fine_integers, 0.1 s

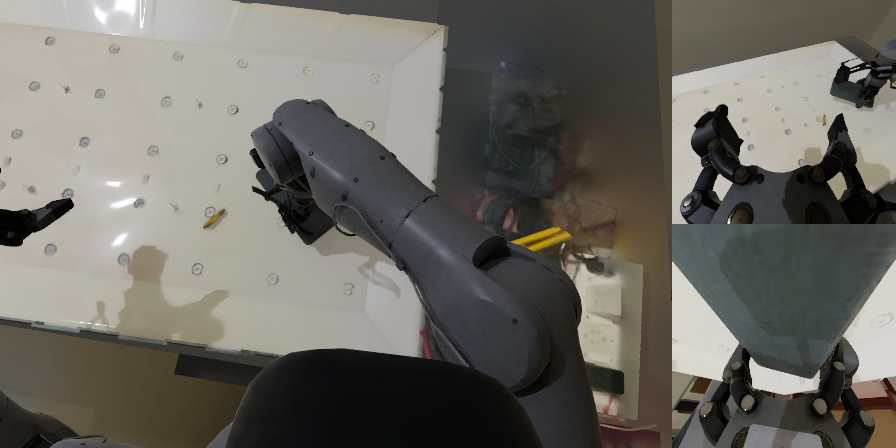R 413 93 135, -8 -5 -100, 67 -75 -2, 99. L 352 454 334, 89 -35 -27, -36 -93 2, 121. Camera 191 23 879, 27 4 -96, 15 -99 0
41337,9273,13505,29162,11133,-1370,9872,35171,45434,33379,22991,-4163,17286,12060

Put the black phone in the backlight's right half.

41583,9408,12911,29155,11149,-1307,8840,35171,45434,33379,22991,-4163,17286,12060
